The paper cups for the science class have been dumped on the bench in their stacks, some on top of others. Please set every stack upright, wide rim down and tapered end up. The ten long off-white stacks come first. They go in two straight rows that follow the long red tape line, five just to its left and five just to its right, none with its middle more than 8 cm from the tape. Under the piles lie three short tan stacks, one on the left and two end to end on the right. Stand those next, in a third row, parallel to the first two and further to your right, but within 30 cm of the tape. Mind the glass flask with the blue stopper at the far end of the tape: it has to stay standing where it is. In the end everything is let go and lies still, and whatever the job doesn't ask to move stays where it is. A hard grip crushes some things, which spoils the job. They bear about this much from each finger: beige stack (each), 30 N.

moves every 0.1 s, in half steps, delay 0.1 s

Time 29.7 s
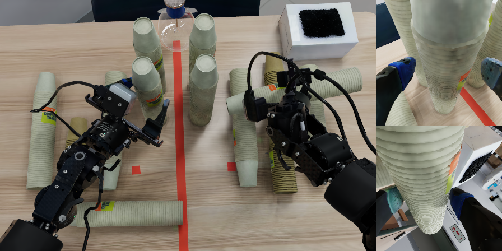C572 R559677327534571561478443579051e569620252 L484665322552529580584501445076e437636232

R448484459503466522490 L489496485
R429480454501480550490 L480490471
R420468463502490566490 L459486440498502504500
R426462472500498568490 L441486416494504508500
R430464472498502568490 L444510403480514527500
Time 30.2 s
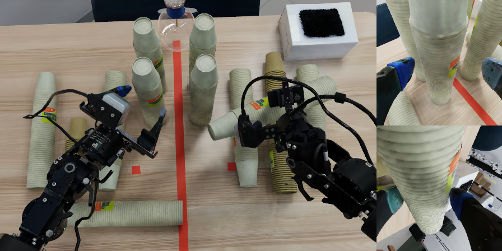C572 R545673317498575566482435574051e579615243 L482662315555529579582500443077e432634227

R430464472496504568490 L454534399467526546500
R434470470492506568490e510508467 L471544410465534552500
R435466476494508568490e506514468 L481548421465538552500
R437470476492512568490 L488550429467538554500
R439474474490512568490 L494542438471538552500
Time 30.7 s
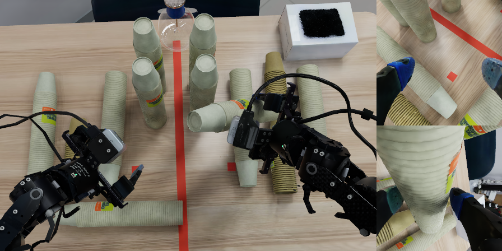C572 R528664310459565564525440576051e582616236 L474673291552569550563509423077e419625221

R440486472488516565490 L496540436473542550500
R442494473484520563490 L496538438475544549500
R440510472478524563490 L500534440477544545500
R443520479476526561490 L501532442479544543500
R453538489481528551490 L503524454486540533500
